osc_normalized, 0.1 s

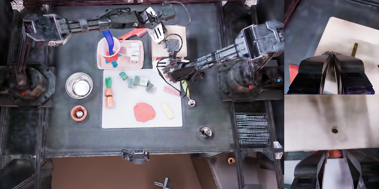R 90 -146 64, 61 -3 -79, -3 -100 2, 22. L 207 -130 123, 21 -62 -75, -95 -32 -1, 0. Camera -307 -7 1070, 24 -1 -97, -3 -100 1

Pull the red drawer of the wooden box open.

[-0.029, 0.019, 0.009, 0.011, 0.000, 0.006, 0.69, -0.001, 0.000, 0.006, 0.000, 0.000, 0.000, 1.00]
